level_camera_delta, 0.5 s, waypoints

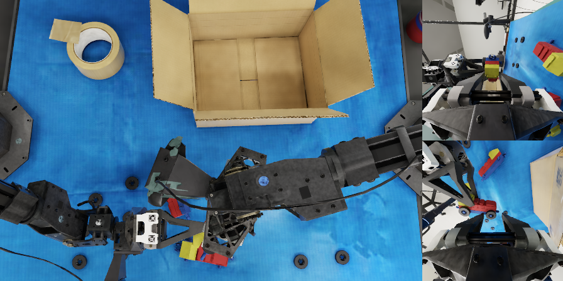R 50 614 28, 2 100 -2, 35 1 94, 43. L -4 641 -10, 100 0 -1, 0 100 -2, 31. Camera 789, 2 98 21, 100 -2 0

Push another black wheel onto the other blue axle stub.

R505452502500550500506 L500500502500500501486
